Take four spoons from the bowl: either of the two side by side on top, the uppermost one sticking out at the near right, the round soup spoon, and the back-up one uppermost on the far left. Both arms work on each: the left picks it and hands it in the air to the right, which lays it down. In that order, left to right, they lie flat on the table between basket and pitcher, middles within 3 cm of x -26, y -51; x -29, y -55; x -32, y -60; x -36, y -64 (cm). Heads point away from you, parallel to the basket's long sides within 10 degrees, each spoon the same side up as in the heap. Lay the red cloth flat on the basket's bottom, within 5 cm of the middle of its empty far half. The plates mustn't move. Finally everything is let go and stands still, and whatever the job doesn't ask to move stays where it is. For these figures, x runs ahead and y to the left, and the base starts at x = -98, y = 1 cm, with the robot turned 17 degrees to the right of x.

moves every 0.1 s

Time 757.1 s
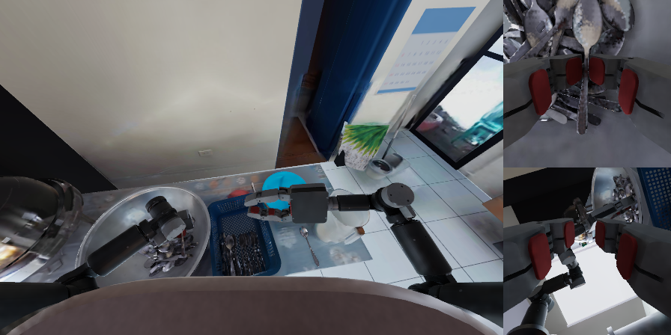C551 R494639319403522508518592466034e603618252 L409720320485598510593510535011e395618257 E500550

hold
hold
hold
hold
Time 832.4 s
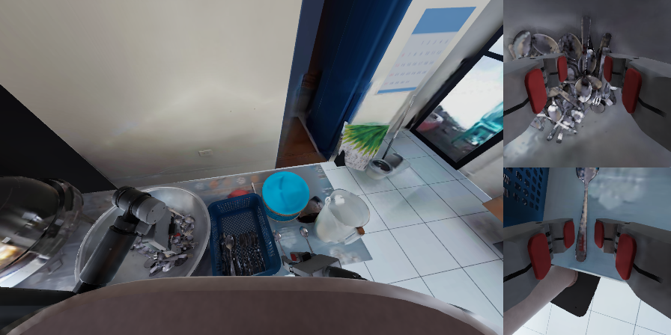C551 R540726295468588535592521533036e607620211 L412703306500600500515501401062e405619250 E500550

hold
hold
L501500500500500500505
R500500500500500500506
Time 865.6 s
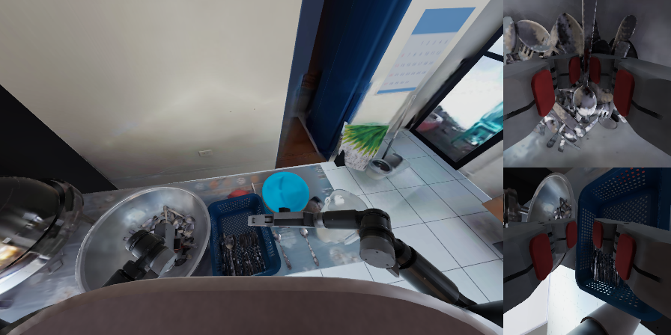C551 R499668317427564525569570518033e608620245 L408722307490597521511522403022e402623227 E500550

R500499500500500500505 L500498499
L500497499
hold
hold
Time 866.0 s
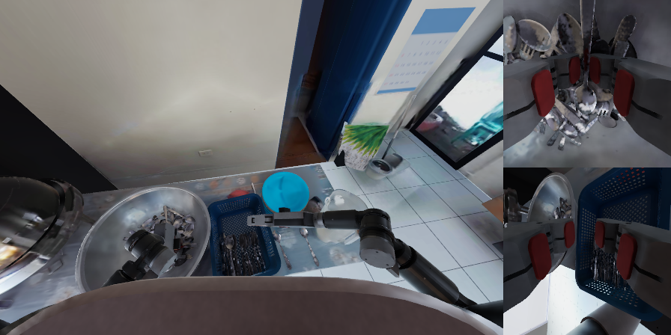C551 R499668317427564525569570518036e608620245 L408721306490597521512522403022e403623227 E500550

hold
hold
hold
hold
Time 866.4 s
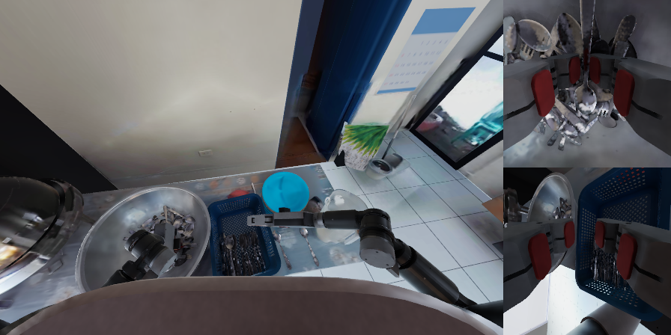C551 R499668317427564525569570518034e608620245 L408721306490597521511522403022e403623227 E500550

hold
hold
hold
hold
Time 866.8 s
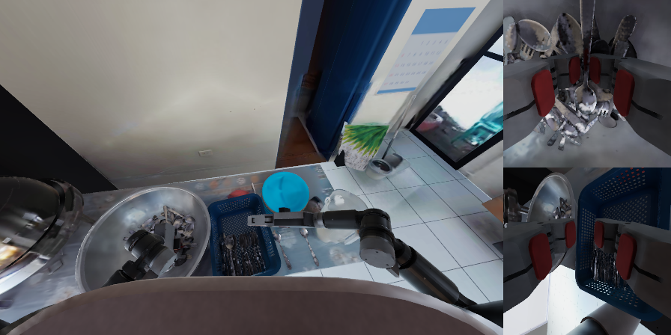C551 R499668317427564525569570518032e608620245 L408721306490597521511522403022e403623227 E500550

hold
R500500500500500500506
hold
hold
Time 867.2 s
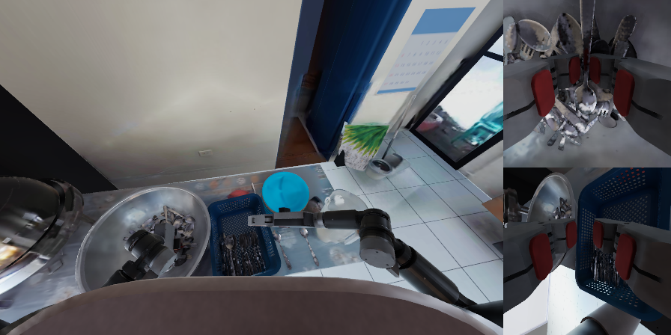C551 R499668317427564525569570518032e608620245 L408721306490597521511522403022e403623227 E500550

hold
hold
hold
hold
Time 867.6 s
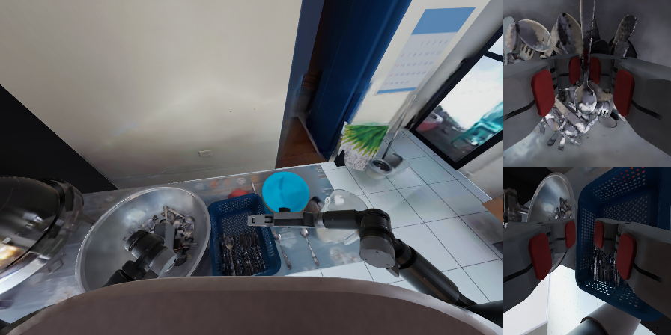C551 R499668317427564525569570518034e608620245 L408721306490597521511522403022e403623227 E500550

hold
hold
hold
R500499500500500500505
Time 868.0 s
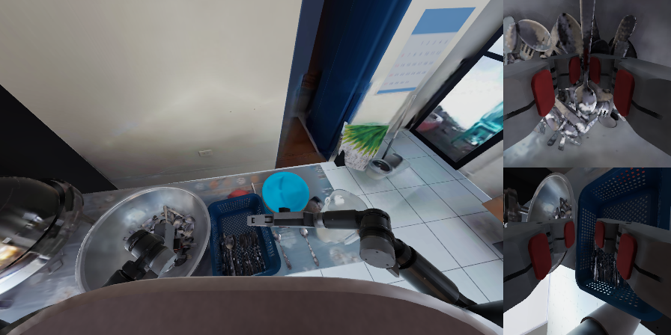C551 R499668317427564525569570518036e608620245 L408721306490597521511522403022e403623227 E500550

hold
hold
R500499500500500500506
hold
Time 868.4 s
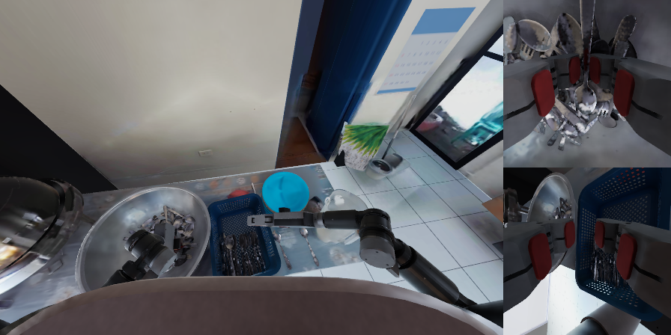C551 R499668317427564525569570518032e608620245 L408721306490597521511522403022e403623227 E500550

hold
R500500500500500500505
hold
hold
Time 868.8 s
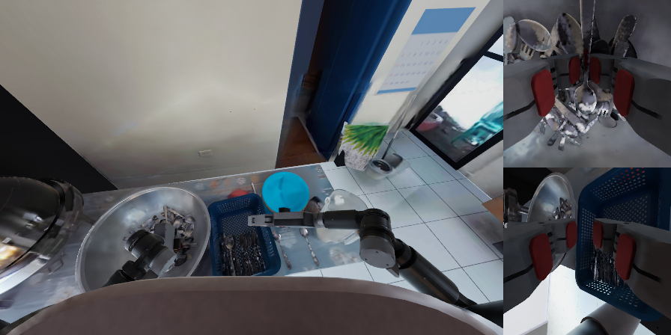C551 R499668317427564525569570518030e608620245 L408721306490597521511522403022e403623227 E500550

hold
hold
hold
hold
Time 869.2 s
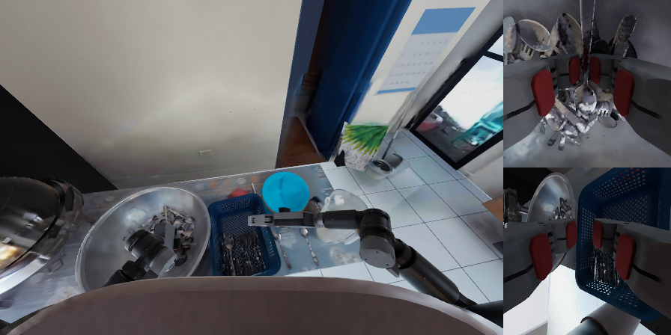C551 R499668317427564525569570518033e608620245 L408721306490597521511522403022e403623227 E500550

R500499500500500500505
hold
hold
R500500500500500500507 L500500500499500500500
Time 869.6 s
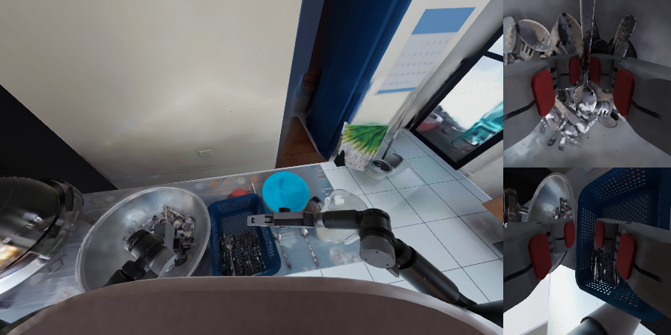C551 R499668317427564525569570518036e608620245 L408721306490597521511522403022e403623227 E500550

L500500500498500500500
L500500501498500499495
L500501500497500499495
L500501499
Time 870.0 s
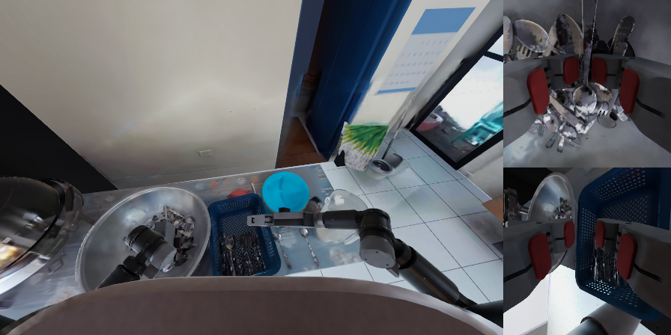C551 R499668317427564525569570518037e608620245 L408722306491598518511519403016e403623229 E500550

L500501500498500500500
hold
R500499500500500500506 L500501500
L500501499499500500496
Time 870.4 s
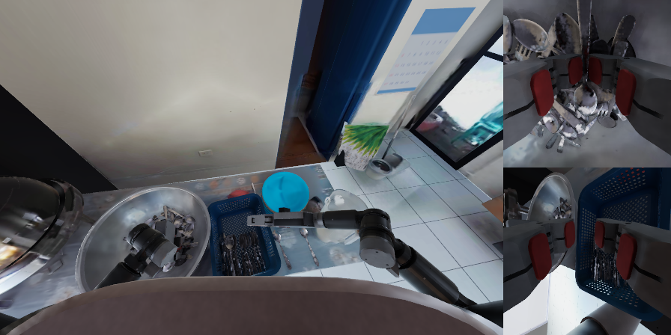C551 R499668317427564525569570518033e608620245 L408722306491598517511518402013e403623231 E500550

hold
L500500499499499500506
hold
hold
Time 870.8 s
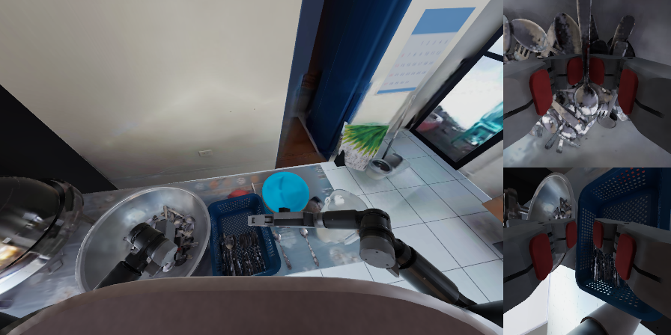C551 R499668317427564525569570518030e608620245 L408722306491598517512518402011e403623231 E500550

L500500500500500500505
hold
hold
hold
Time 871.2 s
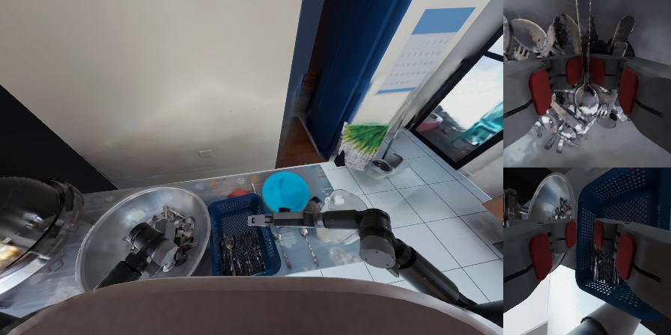C551 R499668317427564525569570518034e608620245 L408723306491598516512517402010e403623231 E500550

R500499500500500500505
hold
hold
R500500500500500500506
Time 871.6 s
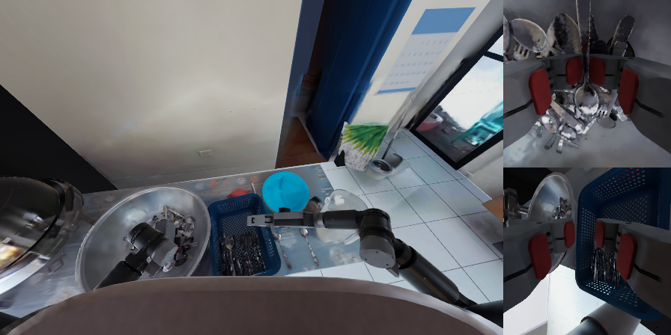C551 R499668317428564525569570518036e608620245 L408723306491598516512517402010e403623231 E500550

hold
hold
hold
hold
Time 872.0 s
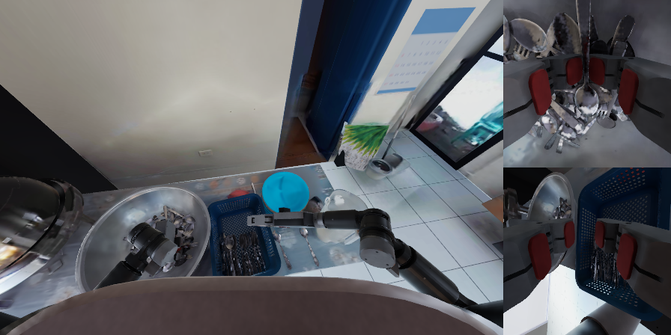C551 R499668317428564525569570518034e608620245 L408723306491598516512517402010e403623231 E500550

hold
hold
hold
hold
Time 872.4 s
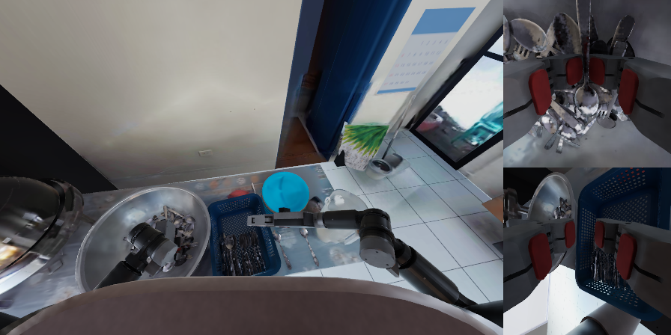C551 R499668317427564525569570518035e608620245 L408723306491598516512517402010e403623231 E500550

hold
R500499500500500500507
hold
hold
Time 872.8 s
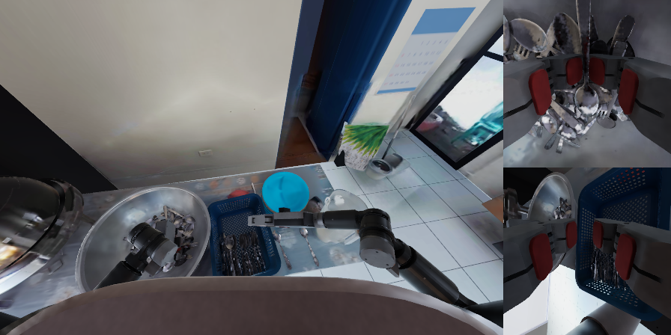C551 R499668317427564525569570518030e608620245 L408723306491598516512517402010e403623231 E500550

hold
hold
hold
hold
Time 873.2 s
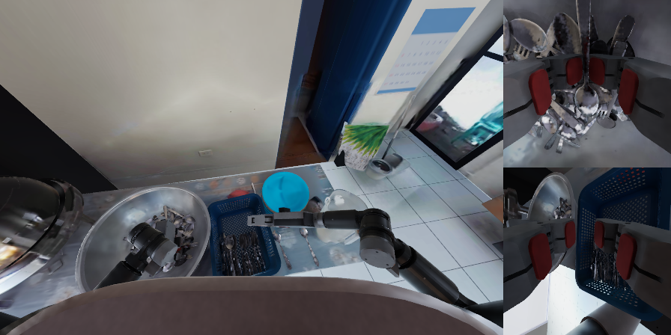C551 R499668317427564525569570518036e608620245 L408723306491598516512517402010e403623231 E500550

hold
hold
hold
hold
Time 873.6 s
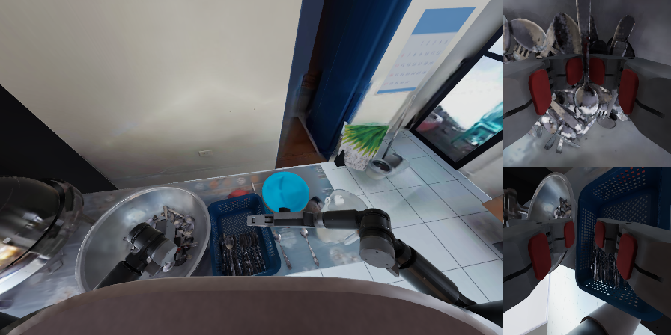C551 R499668317427564525569570518036e608620245 L408723306491598516512517402010e403623231 E500550

hold
hold
hold
hold
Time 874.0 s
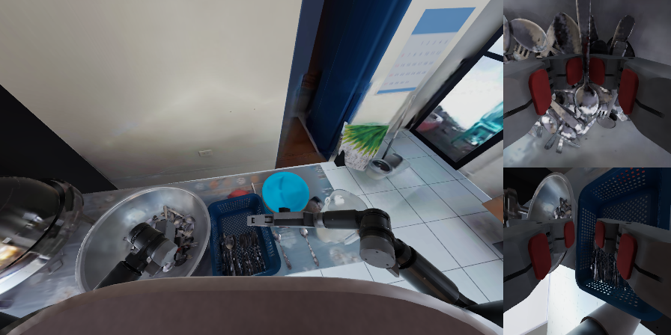C551 R499668317427564525569570518035e608620245 L408723306491598516512517402010e403623231 E500550

hold
hold
R500500500500500500505
hold
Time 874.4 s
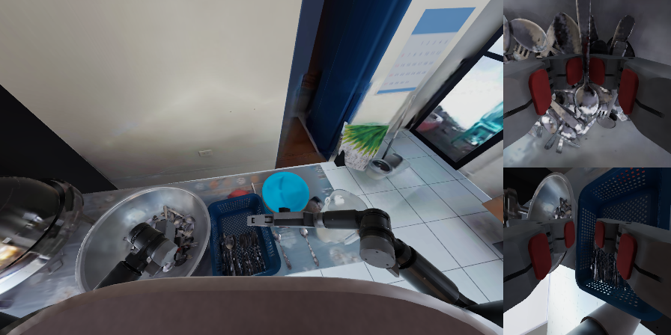C551 R499668317427564525569570518036e608620245 L408723306491598516512517402010e403623231 E500550

hold
hold
hold
hold
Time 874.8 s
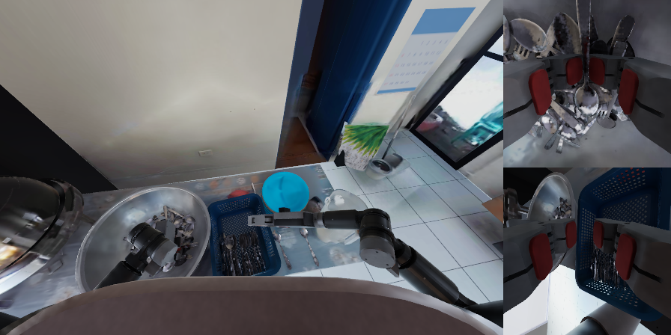C551 R499668317427564525569570518031e608620245 L408723306491598516512517402010e403623231 E500550

hold
R500499500500500500505
hold
hold
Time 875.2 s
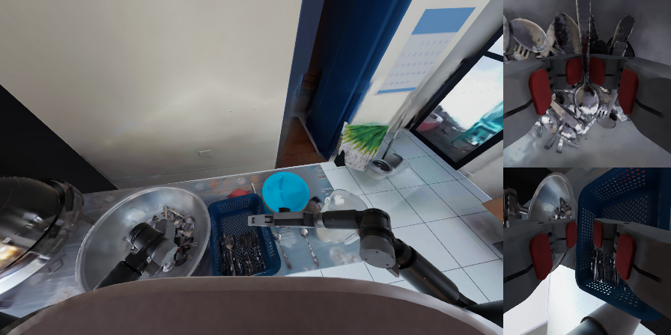C551 R499668317427564525569570518033e608620245 L408723306491598516512517402010e403623231 E500550

R500500500500500500506
hold
hold
hold
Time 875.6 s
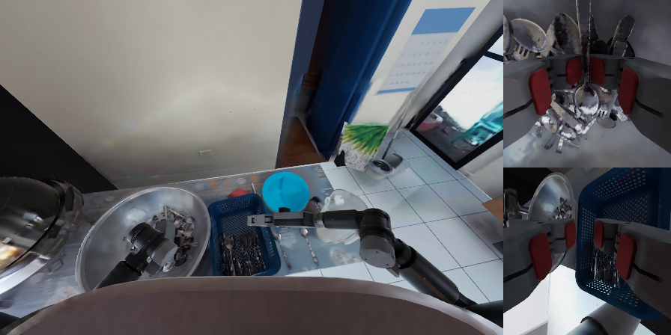C551 R499668317427564525569570518035e608620245 L408723306491598516512517402010e403623231 E500550

hold
hold
L499497500
R500500500500500500505 L499495500
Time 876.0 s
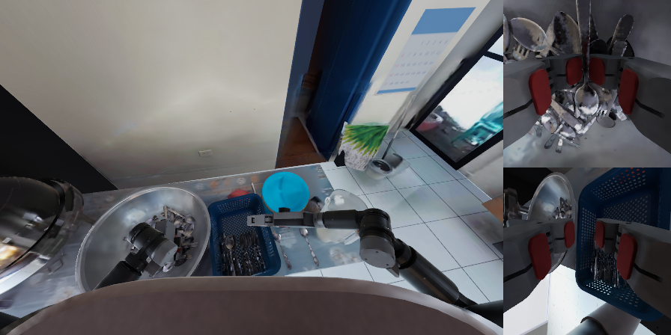C551 R499668317427564525569570518035e608620245 L408722306491598516512517402010e403623231 E500550

L499495500
R500499500 L499495500
R500499500500500500506 L499495500
L499495500
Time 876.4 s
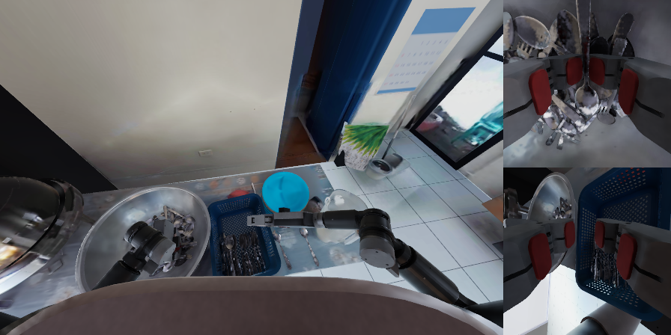C551 R498668317427564525569570518033e608620245 L407720306491598516512517402010e403623231 E500550

L500497500
hold
hold
hold
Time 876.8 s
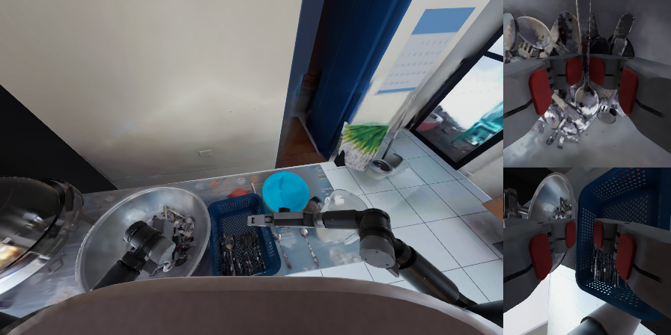C551 R498668317427564525569570518031e608620245 L407720306491598516512517402010e403623231 E500550

hold
R500500500500500500505
hold
hold
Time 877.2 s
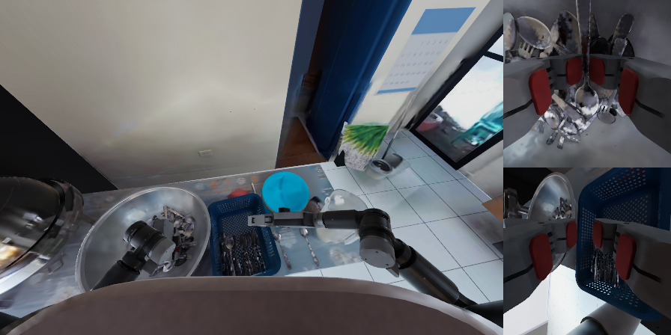C551 R498668317427564525569570518033e608620245 L407720306491598516512517402010e403623231 E500550

R501499500500500500505
hold
hold
hold
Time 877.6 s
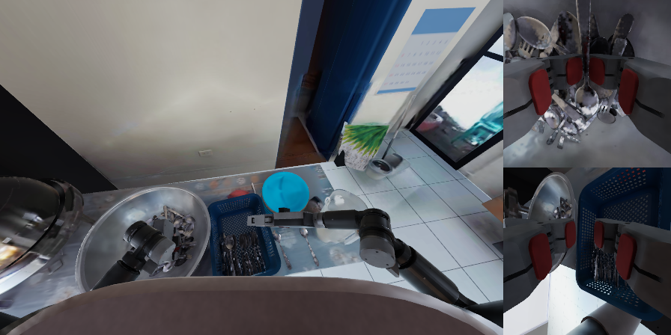C551 R498668316427564525568571518033e608620245 L407720306491598516512517402010e403623231 E500550

hold
hold
hold
R500500500500500500505
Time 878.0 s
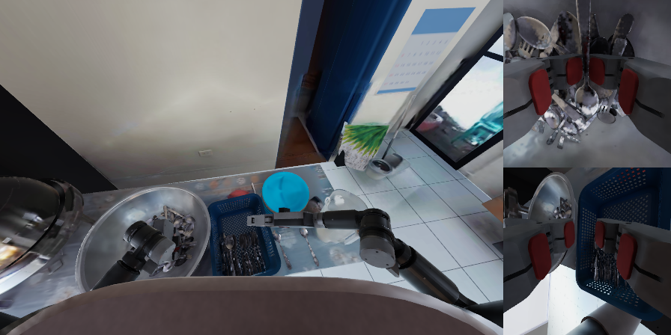C551 R498668317427564525568571518037e608620245 L407720306491598516512517402010e403623231 E500550

hold
hold
hold
hold
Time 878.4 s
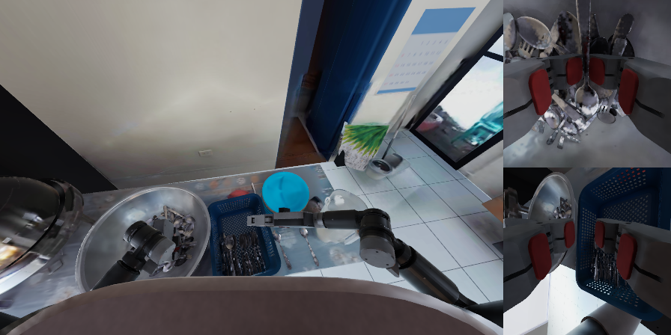C551 R498668317427564525568571518033e608620245 L407720306491598516512517402010e403623231 E500550

hold
hold
hold
hold
